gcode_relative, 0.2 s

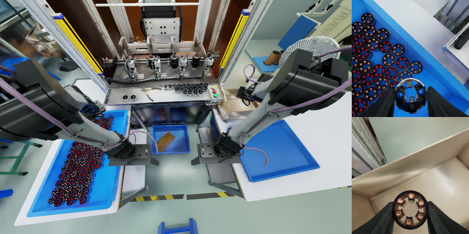R 364 -460 57, 68 -27 -68, -37 -93 -1, 34. L 237 472 44, 37 42 -83, 75 -66 0, 33. Camera -87 0 565, 47 -1 -88, -2 -100 1

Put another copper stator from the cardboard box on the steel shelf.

T1 G91 G1 X-2.1 Y57.9 Z4.4 A0.0 B-0.2 C4.9 S28.2
T2 G91 G1 X40.2 Y-31.0 Z12.1 A-0.5 B0.4 C-4.9 S28.2
